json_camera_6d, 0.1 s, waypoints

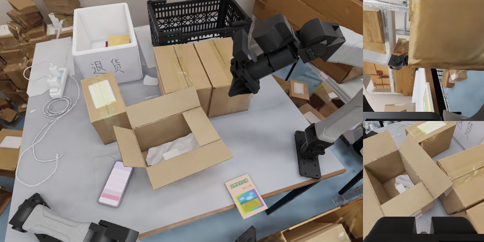R 154 -82 645, -70 31 64, 18 -80 58, 0. L 208 346 657, 80 -40 44, -3 71 70, 58. Camera 766, 0 -58 -81
{"right": {"position": [0.154, -0.082, 0.645], "rotation": [-0.691, -0.519, -0.503, 0.177, -0.796, 0.578], "gripper": 0.000}, "left": {"position": [0.208, 0.346, 0.657], "rotation": [0.599, 0.572, -0.561, -0.027, 0.714, 0.700], "gripper": 0.058}}

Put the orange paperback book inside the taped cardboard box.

{"right": {"position": [0.154, -0.082, 0.645], "rotation": [-0.688, -0.517, -0.509, 0.171, -0.797, 0.579], "gripper": 0.000}, "left": {"position": [0.205, 0.346, 0.667], "rotation": [0.614, 0.603, -0.509, -0.050, 0.674, 0.737], "gripper": 0.057}}
